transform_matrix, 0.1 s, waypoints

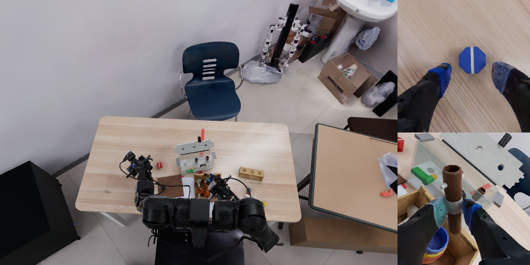R 254 -25 145, 76 62 -20, 63 -63 46, 16. L 340 390 36, 37 50 -78, 79 -61 -2, 44. Camera -176 15 1324, 50 2 -86, 4 -100 1
right matrix: -0.160 0.631 0.759 0.254 0.474 -0.625 0.620 -0.025 0.866 0.459 -0.199 0.145; gripper: 0.016
left matrix: 0.490 0.790 0.368 0.340 0.611 -0.613 0.502 0.390 0.622 -0.021 -0.783 0.036; gripper: 0.044

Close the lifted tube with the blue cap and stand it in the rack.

right matrix: -0.155 0.624 0.766 0.254 0.477 -0.631 0.612 -0.025 0.865 0.460 -0.200 0.145; gripper: 0.003
left matrix: 0.485 0.794 0.367 0.342 0.621 -0.608 0.495 0.393 0.616 -0.012 -0.788 0.028; gripper: 0.045
